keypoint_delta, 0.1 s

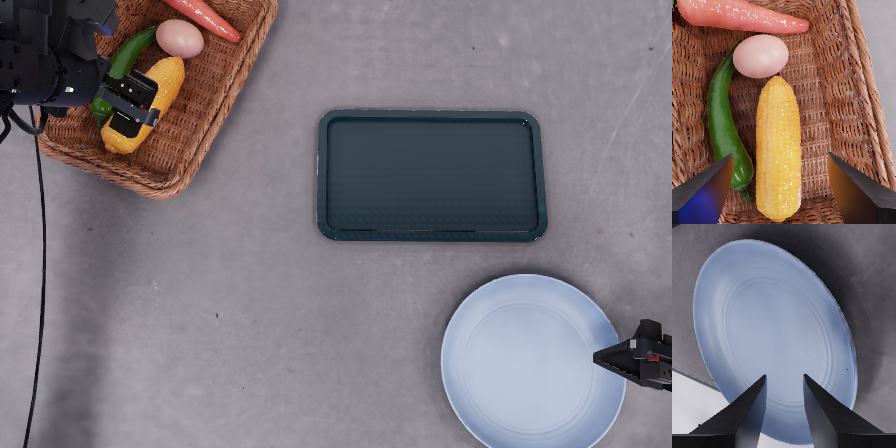R 282 686 49, -59 81 6, 80 59 -12, 24. L -222 642 333, 24 89 39, 85 0 -53, 61. Camera 752, 1 96 27, 100 -1 0

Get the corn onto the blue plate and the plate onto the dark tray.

R530500491505504499498498500 L503524505496500502503500497
